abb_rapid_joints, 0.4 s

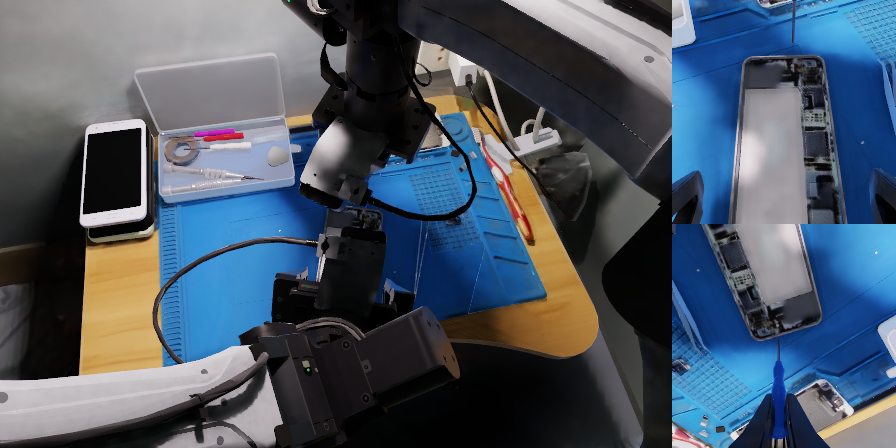R joints 37 126 119 -84 0 -115, 337 -56 114, -1 -2 -100, 47 88 -2, 8. L joints -73 106 56 -10 -43 -50, 227 -29 43, 75 -14 -64, -18 -98 -1, 91. Camera 53 2 548, 44 -4 -90, -4 -100 3
T_ROB_R: MoveAbsJ [36.8,126.3,119.2,-84.0,0.0,-115.3], vmax, fine, tool0;
T_ROB_R: g_MoveTo 7.7;
T_ROB_L: MoveAbsJ [-72.7,106.1,55.5,-10.3,-42.7,-50.1], vmax, fine, tool0;
T_ROB_L: g_MoveTo 91.2;

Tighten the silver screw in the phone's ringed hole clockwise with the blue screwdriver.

T_ROB_R: MoveAbsJ [37.1,125.2,116.0,-81.9,0.1,-114.9], vmax, fine, tool0;
T_ROB_R: g_MoveTo 0.0;
T_ROB_L: MoveAbsJ [-72.6,108.5,54.2,-6.9,-42.4,-50.3], vmax, fine, tool0;
T_ROB_L: g_MoveTo 86.1;
